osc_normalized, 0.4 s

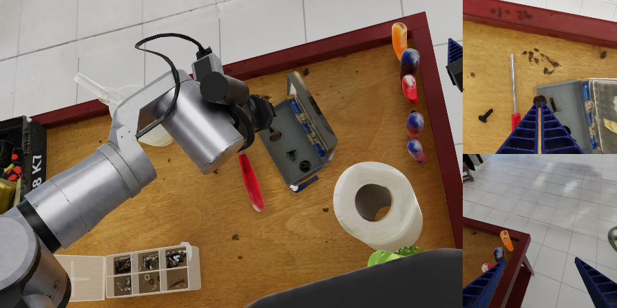R 439 -220 166, 81 12 -58, 15 -99 0, 103. L 479 156 49, 33 1 -94, 3 -100 -1, 6. Camera 131 -71 860, 34 30 -89, -24 -89 -39

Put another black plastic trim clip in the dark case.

[0.000, 0.000, 0.000, 0.000, 0.000, 0.000, -1.00, 0.041, -0.204, -0.105, 0.000, -0.005, -0.162, 1.00]
